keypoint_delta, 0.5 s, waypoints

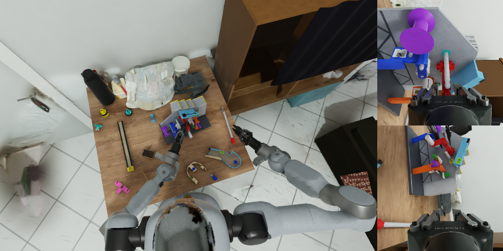R 243 1091 402, -63 28 73, -2 -94 34, 26. L -30 1101 428, 35 -1 94, 0 -100 -1, 32. Camera 1264, -1 93 36, 100 1 0

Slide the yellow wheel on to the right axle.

R500500500500504499500496502 L474500449500496499500505499
